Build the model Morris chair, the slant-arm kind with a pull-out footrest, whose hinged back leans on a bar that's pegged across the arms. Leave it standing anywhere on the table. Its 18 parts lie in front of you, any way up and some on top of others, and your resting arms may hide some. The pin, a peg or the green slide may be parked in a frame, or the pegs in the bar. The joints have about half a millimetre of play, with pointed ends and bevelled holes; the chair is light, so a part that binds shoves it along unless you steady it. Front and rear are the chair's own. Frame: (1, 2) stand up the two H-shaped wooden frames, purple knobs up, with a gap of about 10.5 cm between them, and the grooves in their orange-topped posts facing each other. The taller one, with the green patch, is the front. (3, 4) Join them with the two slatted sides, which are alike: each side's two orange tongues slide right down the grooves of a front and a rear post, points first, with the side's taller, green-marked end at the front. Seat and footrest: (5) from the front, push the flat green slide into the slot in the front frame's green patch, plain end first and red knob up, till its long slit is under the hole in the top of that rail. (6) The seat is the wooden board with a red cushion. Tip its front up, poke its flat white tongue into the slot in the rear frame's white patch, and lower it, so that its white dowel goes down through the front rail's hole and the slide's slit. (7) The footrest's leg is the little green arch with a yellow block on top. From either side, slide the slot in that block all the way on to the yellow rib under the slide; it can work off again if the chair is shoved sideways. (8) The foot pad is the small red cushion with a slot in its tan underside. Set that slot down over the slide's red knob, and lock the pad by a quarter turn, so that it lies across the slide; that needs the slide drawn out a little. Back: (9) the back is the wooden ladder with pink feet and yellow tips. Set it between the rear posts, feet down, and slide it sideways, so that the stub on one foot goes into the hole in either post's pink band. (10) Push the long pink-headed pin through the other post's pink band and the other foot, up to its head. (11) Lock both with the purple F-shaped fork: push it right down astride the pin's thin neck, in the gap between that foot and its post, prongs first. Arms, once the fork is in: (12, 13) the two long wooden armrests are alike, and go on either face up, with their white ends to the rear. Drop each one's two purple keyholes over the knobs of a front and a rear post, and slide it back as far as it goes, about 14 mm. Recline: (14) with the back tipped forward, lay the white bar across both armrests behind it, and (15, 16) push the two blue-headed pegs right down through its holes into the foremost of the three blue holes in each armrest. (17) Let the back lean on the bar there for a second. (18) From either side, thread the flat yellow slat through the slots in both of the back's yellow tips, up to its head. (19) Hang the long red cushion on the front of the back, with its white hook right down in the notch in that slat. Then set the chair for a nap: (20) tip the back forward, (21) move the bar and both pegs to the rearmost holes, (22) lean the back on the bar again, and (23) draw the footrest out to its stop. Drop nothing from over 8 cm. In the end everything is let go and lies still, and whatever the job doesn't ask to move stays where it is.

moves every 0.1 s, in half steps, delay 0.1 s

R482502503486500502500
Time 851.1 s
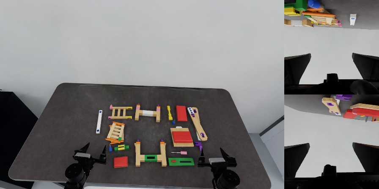C549 R593691323511521597401515508088 L447690326517521596401505516088

R461502505469502504500
R457502507463506504500
R463508504463510504500
R462514503461510505500
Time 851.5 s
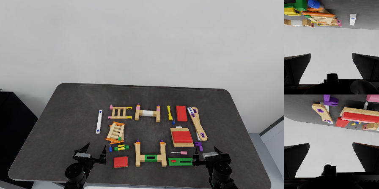C549 R585692324508540591401515503088 L447690326517521596401505516088

R460516503461508505500
R458516504461508505500
R458518502461508505500
R458518502460508503500
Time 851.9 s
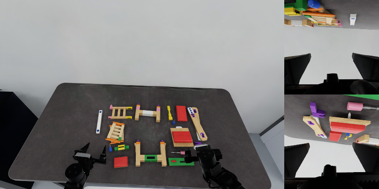C549 R575694325509562578401514501088 L447690326517521596402505516088

R457520500460506503500
R454520499459504506500
R452522498459504506500
R452522498458504504500
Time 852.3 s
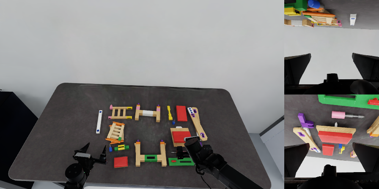C549 R566698326509581559401512500088 L447690326517521596402505516088

R454524497458504502500
R455524497458504502471
R455526495458504502471
R454526493458504502468
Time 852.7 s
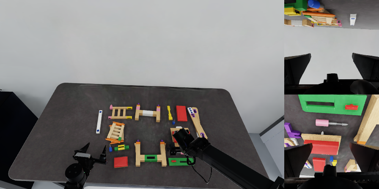C549 R556702327508593535400509498069 L447690326517521596402505516088

R454526493458504502482
R456526492456502503491
R456526492456502503500
R460526493457502500500
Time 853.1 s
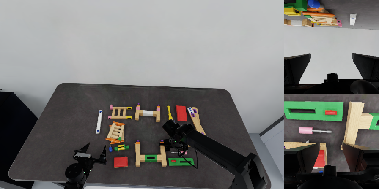C549 R546706327505599510400506497044 L447690326517521596402505516088

R468524491463502500500
R477520490470502499500
R483516490475502497500
R488516492480502498500
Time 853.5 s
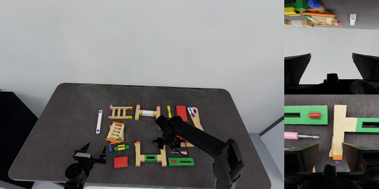C549 R538710327503599490400503497044 L447690326517521596402505516088

R493514492481502497500
R493512492484502498500
R495512493486502497500
R495512493486502497500
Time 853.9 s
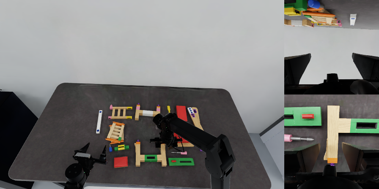C549 R535712327502598482400502497044 L447690326517521596402505516088

R495514493484502498500
R499510492488500496500
R505506491492500497500
R508504493494500496500
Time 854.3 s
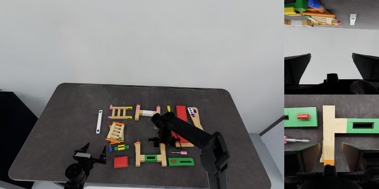C549 R533714327502597476400501498044 L447690326517521596402505516088

R506504493
R506504493
R506504493
R506504493
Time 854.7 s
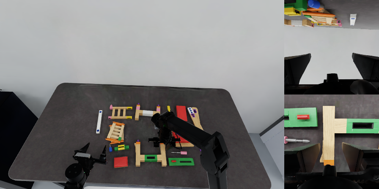C549 R533713327502597476400501498044 L447690326517521596402505516088

R506506493
R508506493
R508506493
R506506493
R506504493
R506504493
R506506493
R506506493
R506504493
R506504493
R506506493
R506506493
R506504493
R506504493
R506506493
R506506493
R506504493
R506504493
R506504493
R508524488496502495500
R510544481495502493500
R507546484496502495500
R503538492
R503522497
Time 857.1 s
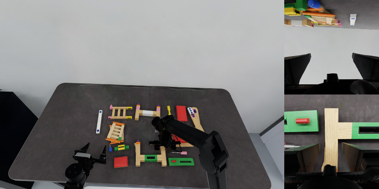C549 R535720325503596474400503499044 L447690326517521596402505516088

R503510497
R503504497499502498460
R503504497499502498460
R504502498499500498471
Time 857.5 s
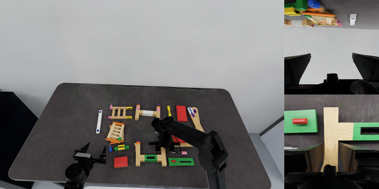C549 R535721324503597474400503499028 L447690326517521596402505516088

R502502499499500498475
R501502497499500498475
R501502497497500499475
R502472499502500499490
R501440497506500500490
R501424493522500500490
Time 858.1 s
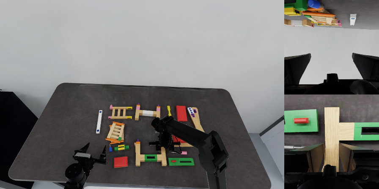C549 R535719325504597476400504499026 L447690326517521596402505516088

R500430489532500500490
R500450489538502497490
R498466496542504498490
R498476501545504499490
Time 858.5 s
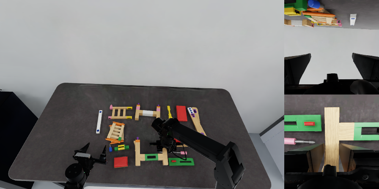C549 R535707322505600496400505498026 L447690326517521596402505516088

R497478503546504501490
R495482504546506501490
R496484506546506501490
R496486506546506501490
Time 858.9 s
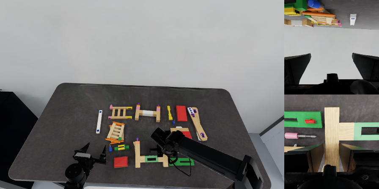C549 R535704320506597523400506499026 L447690326517521596402505516088

R494486507548506502490
R495488509548506502490
R495488509549506504490
R495490509549506504490
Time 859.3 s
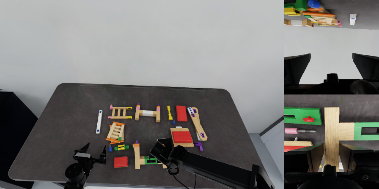C549 R534703319506588547400507501026 L447690326517521596402505516088

R493490509551506503490
R493488509552506505490
R495486509552508507490
R495486509552508507490
